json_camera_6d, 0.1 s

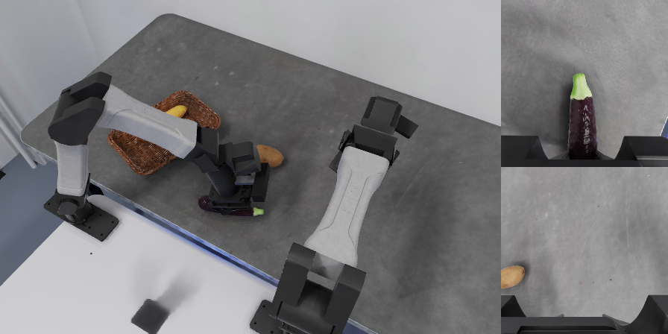R 215 26 837, 23 8 97, 79 56 -24, 47. L -67 102 1002, 28 60 75, -18 80 -57, 26. Camera 895, 0 -59 -81
{"right": {"position": [0.215, 0.026, 0.837], "rotation": [0.564, -0.823, -0.070, 0.793, 0.563, -0.235], "gripper": 0.047}, "left": {"position": [-0.067, 0.102, 1.002], "rotation": [0.942, -0.028, -0.334, -0.178, 0.802, -0.570], "gripper": 0.026}}

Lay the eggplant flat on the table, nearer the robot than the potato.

{"right": {"position": [0.215, 0.026, 0.837], "rotation": [0.564, -0.823, -0.070, 0.792, 0.563, -0.235], "gripper": 0.047}, "left": {"position": [-0.063, 0.108, 0.998], "rotation": [0.935, -0.027, -0.353, -0.193, 0.796, -0.574], "gripper": 0.000}}
